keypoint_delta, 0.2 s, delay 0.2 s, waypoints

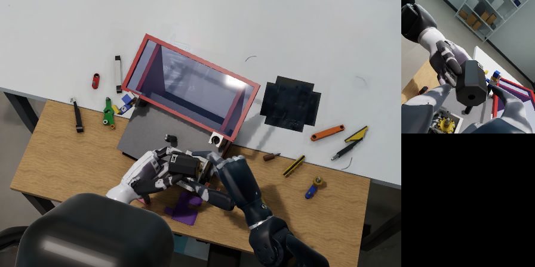R -14 1055 398, -87 34 36, 7 -64 76, 53, tips 3 83 170, 1 151 182, -12 97 120, -32 101 120, -51 103 119. L -38 1063 409, 90 -40 -18, 23 7 97, 38, tips -14 105 157, -14 164 162, 5 116 106, 20 117 104, 41 119 105. Camera 1315, 0 91 41, 100 0 0

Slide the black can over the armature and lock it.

R495497503498501497500495505t500501500i500499500 L500501500491495463508501536t500500500
